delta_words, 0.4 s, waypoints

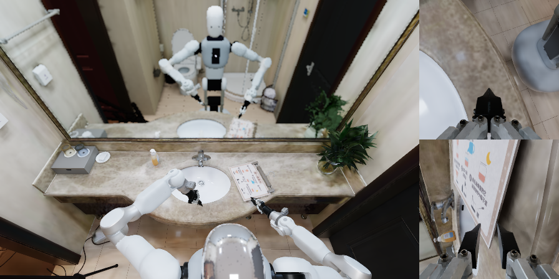R 303 1272 590, -49 45 75, 24 89 -38, 24. L -43 1189 509, 48 86 -18, -35 1 -94, 0. Camera 1302, 0 74 67, 100 -1 0

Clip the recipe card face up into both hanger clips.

R right 27 up 48 near 42 tipnear 4 tipright 3 open 1 L right 0
